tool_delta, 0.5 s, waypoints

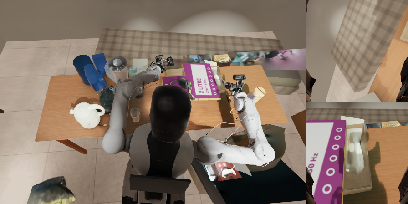R 596 991 703, -3 24 97, 100 0 3, 119. L 103 1064 916, 34 47 81, 37 73 -58, 119. Camera 1203, 2 89 46, 100 -2 0

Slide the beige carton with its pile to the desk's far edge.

R500500500500500500501 L508482473501499493501
